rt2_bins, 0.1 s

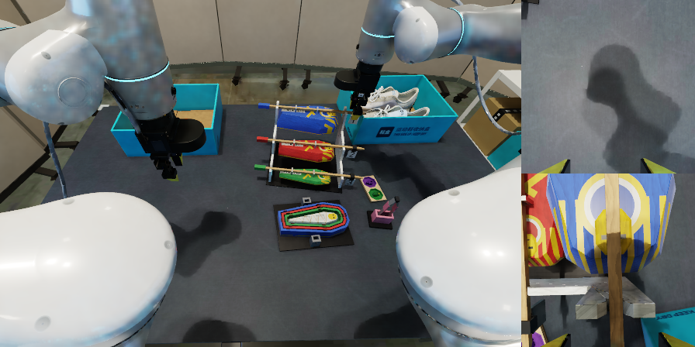R 818 -312 205, 0 -1 -100, 99 -16 0, 58. L 514 237 273, 0 0 -100, -100 1 0, 48. Camera 141 35 736, 61 -2 -79, -3 -100 0

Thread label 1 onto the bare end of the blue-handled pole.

0 129 134 128 128 128 128 78 128 128 128 128 128 128 113
